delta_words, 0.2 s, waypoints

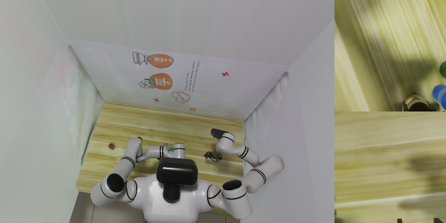R 265 1169 253, 0 100 -1, 97 0 -24, 56. L 56 1250 233, 0 100 0, 49 0 87, 35. Camera 1280, 0 90 43, 100 0 0

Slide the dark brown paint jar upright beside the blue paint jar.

R right 1 tipaway 0 open 1 L right 57 up 1 away 26 cw 1 close 7
